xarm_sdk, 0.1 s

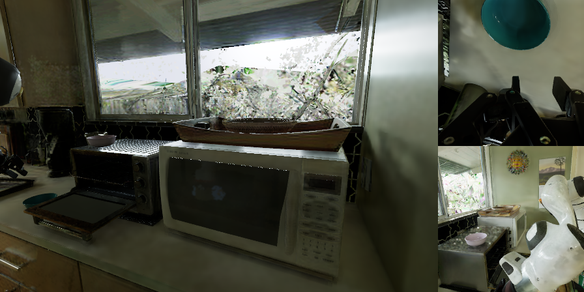R 363 566 158, 61 8 -79, -45 86 -25, 43. Camera 33 -579 428, 85 48 -19, 49 -87 -2
arm.set_servo_cartesian([363.0, 566.0, 158.2, -162.2, 33.8, -142.4])
arm.set_gripper_position(411)

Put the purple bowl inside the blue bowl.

arm.set_servo_cartesian([370.5, 542.8, 233.2, -161.6, 32.1, -136.6])
arm.set_gripper_position(408)
